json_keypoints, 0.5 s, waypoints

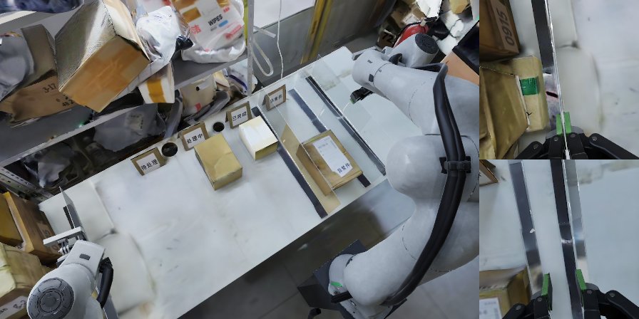R 467 -676 186, 24 1 -97, -8 -100 -3, 35. L 427 346 225, 32 11 -94, -5 -99 -13, 4. Camera 151 44 1106, 34 -23 -91, -55 -84 0
{"right": {"points": [438.0, -677.6, 302.4, 469.3, -648.7, 186.9, 464.9, -703.2, 185.1]}, "left": {"points": [388.7, 332.9, 338.1, 426.7, 333.8, 223.6, 427.8, 357.5, 226.7]}}

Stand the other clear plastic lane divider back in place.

{"right": {"points": [436.5, -722.2, 276.8, 466.8, -692.3, 161.3, 462.9, -747.3, 159.2]}, "left": {"points": [389.5, 331.9, 386.5, 426.4, 334.5, 271.9, 427.4, 354.4, 274.4]}}
